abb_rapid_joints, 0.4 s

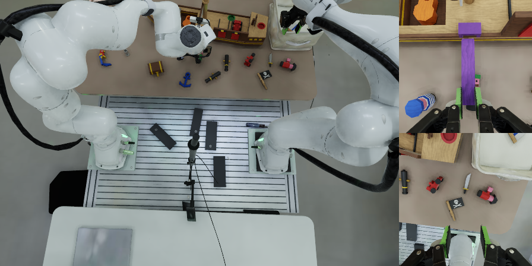R joints 18 -30 -11 -132 -6 100 2, 388 -381 252, 0 0 -100, 17 -99 0, 48. L joints -4 5 -45 -133 48 150 -80, 413 -10 69, 49 -6 -87, -14 -99 -1, 21. Camera -240 -26 1003, 25 0 -97, 3 -100 1
T_ROB_R: MoveAbsJ [18.0,-29.9,-11.2,-131.5,-6.2,100.2,2.1], vmax, fine, tool0;
T_ROB_R: g_MoveTo 48.3;
T_ROB_L: MoveAbsJ [-3.9,4.9,-44.6,-133.0,48.4,150.4,-79.5], vmax, fine, tool0;
T_ROB_L: g_MoveTo 20.9;

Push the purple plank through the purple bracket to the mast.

T_ROB_R: g_MoveTo 47.9;
T_ROB_L: MoveAbsJ [-4.0,6.7,-44.0,-131.4,49.3,149.9,-79.2], vmax, fine, tool0;
T_ROB_L: g_MoveTo 0.0;
